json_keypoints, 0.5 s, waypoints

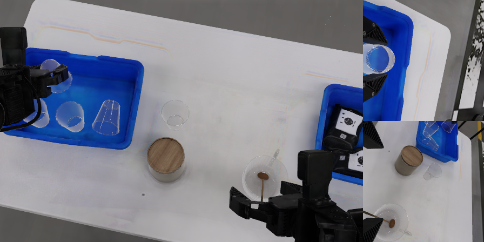R 377 -68 230, 44 46 -77, 38 -87 -31, 104. L 576 440 128, 63 7 -77, 20 -98 8, 49. Camera 149 24 1138, 34 8 -94, 22 -98 0
{"right": {"points": [324.6, -123.9, 322.5, 353.7, -14.0, 249.5, 400.3, -122.3, 210.6]}, "left": {"points": [499.9, 431.8, 220.9, 582.4, 406.0, 130.7, 568.9, 473.5, 125.5]}}

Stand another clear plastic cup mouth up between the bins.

{"right": {"points": [360.8, -122.3, 277.7, 406.4, 1.7, 258.1, 429.7, -75.8, 173.3]}, "left": {"points": [472.1, 367.7, 241.4, 557.1, 301.6, 180.0, 548.9, 351.8, 145.4]}}
